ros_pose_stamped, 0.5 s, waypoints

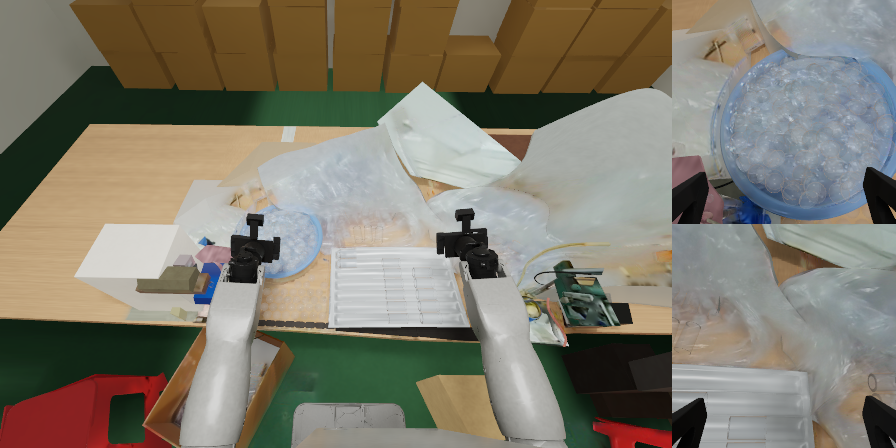R 605 -303 353, 80 -11 -60, 0 -98 18, 89. L 590 296 341, 77 10 -63, 0 -99 -15, 89. Base. Camera 159 59 1064, 56 0 -83, 0 -100 0
right_pose: {position: {x: 0.6051, y: -0.3031, z: 0.3535}, orientation: {x: 0.892, y: 0.038, z: 0.443, w: 0.080}}
right_gripper: {position: 0.0890}
left_pose: {position: {x: 0.5896, y: 0.2957, z: 0.3405}, orientation: {x: -0.901, y: 0.030, z: -0.427, w: 0.068}}
left_gripper: {position: 0.0891}
base: {forward: 0.0000, left: 0.0000, turn_left: 0.000}

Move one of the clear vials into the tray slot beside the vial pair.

base: {forward: 0.0239, left: 0.0090, turn_left: 0.001}
